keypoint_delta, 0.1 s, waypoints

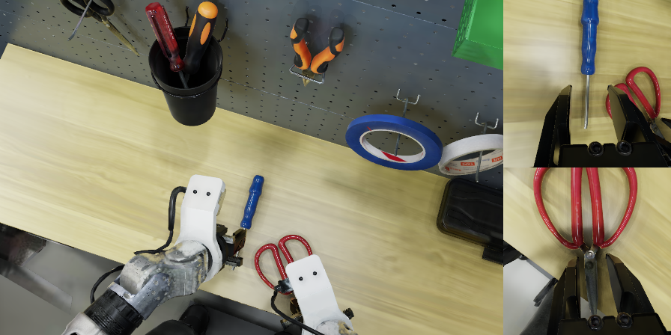R 80 946 35, -20 87 45, 92 0 40, 24. L -29 907 136, 36 84 40, 93 -28 -24, 33. Camera 964, 0 97 25, 100 0 0

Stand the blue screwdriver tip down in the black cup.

R509473490496499498505499502 L505516505494502504502498502
